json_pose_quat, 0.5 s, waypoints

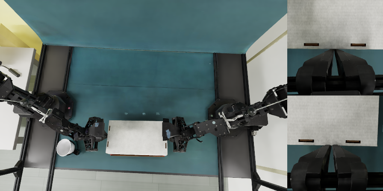R -123 -145 119, -14 43 -89, 99 4 -14, 0. L -133 160 96, -8 -59 -80, -99 -4 13, 0. Camera -151 -23 1026, 24 1 -97, 5 -100 0
{"right": {"position": [-0.123, -0.145, 0.119], "rotation": [0.206, -0.686, -0.690, -0.106], "gripper": 0.000}, "left": {"position": [-0.133, 0.160, 0.096], "rotation": [0.256, 0.699, -0.643, 0.180], "gripper": 0.000}}

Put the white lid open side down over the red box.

{"right": {"position": [-0.124, -0.142, 0.127], "rotation": [0.220, -0.685, -0.685, -0.115]}, "left": {"position": [-0.134, 0.145, 0.107], "rotation": [0.270, 0.696, -0.638, 0.187]}}
